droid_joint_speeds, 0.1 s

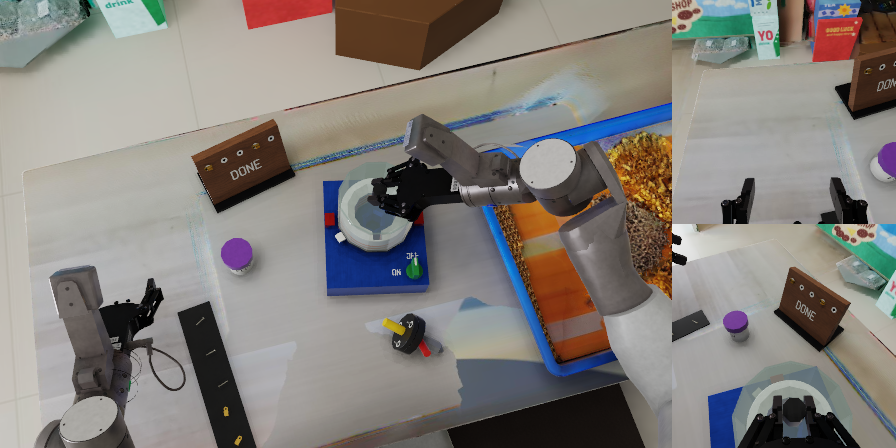R joints 19 36 -11 -100 6 41 61, 489 -146 165, 42 70 -59, 85 -52 -1, 20. L joints 7 25 5 -126 -38 59 20, 467 241 136, 81 -11 -58, -14 -99 -1, 70. Camera 160 26 985, 34 -11 -93, -31 -95 0

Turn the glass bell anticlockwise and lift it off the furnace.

[0.19, 0.05, 0.01, -0.08, 0.03, 0.25, 0.10, 1.00, -0.06, -0.23, 0.10, -0.09, -0.82, 0.26, 0.54, 0.51]
